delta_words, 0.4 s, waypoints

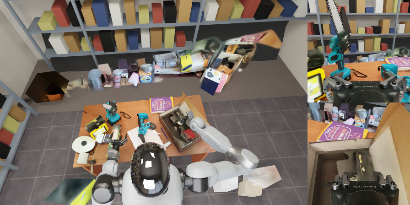R 229 1264 702, -19 76 62, 94 -5 34, 59. L -278 1216 548, 5 25 97, 100 0 -5, 102. Camera 1393, -1 83 56, 100 1 0

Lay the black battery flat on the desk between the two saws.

R left 7 down 34 away 30 ccw 1 close 6
